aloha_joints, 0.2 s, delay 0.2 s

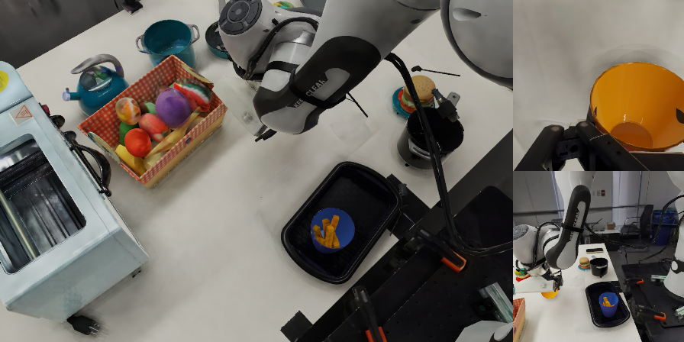R joints -5 38 0 -114 -38 147 121, 587 -100 46, -1 -35 -94, 100 -4 0, 72. Camera 224 286 766, 35 -29 -89, -64 -77 -1
[-0.089, 0.660, -0.002, -1.982, -0.670, 2.574, 2.107, 0.82]

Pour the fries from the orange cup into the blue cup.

[-0.085, 0.711, 0.001, -1.932, -0.670, 2.563, 2.089, 0.36]
